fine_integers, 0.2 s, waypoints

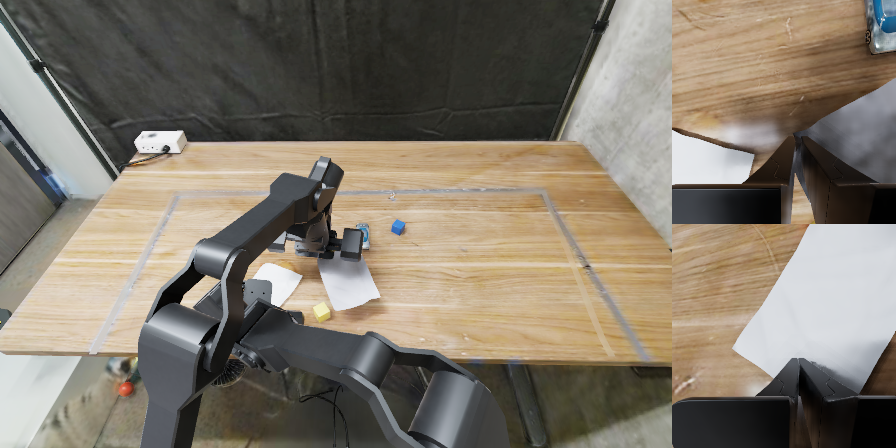R 367 212 15, 61 31 -73, 10 -94 -31, 0. L 488 75 69, 30 -4 -95, -15 -99 -1, 3. Camera 33 23 635, 69 2 -72, 1 -100 -2
36749,21152,1481,-26484,172,-9298,0,48772,7507,6906,30797,-2331,4850,279

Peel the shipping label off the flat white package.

36742,21143,1281,-26602,89,-9251,0,48183,6301,5706,31002,-933,4914,0
